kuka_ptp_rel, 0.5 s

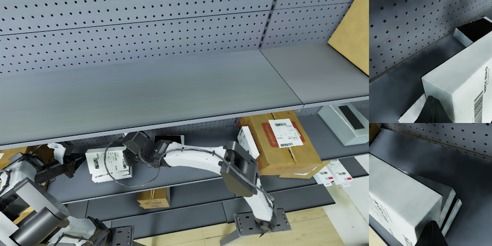R joints 63 121 99 -17 6 32, 286 209 157, 45 64 -63, 57 -74 -35, 0. L joints 45 86 57 -57 63 77, 286 384 167, 65 -61 -45, -63 -77 12, 0. Camera -96 -7 807, 62 -4 -78, -10 -99 -2

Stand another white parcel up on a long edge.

R: PTP_REL {A1 -5.09, A2 -8.81, A3 -10.48, A4 -0.85, A5 -7.65, A6 -15.15}
L: PTP_REL {A1 -9.81, A2 -8.08, A3 -8.40, A4 14.44, A5 0.87, A6 -3.69}
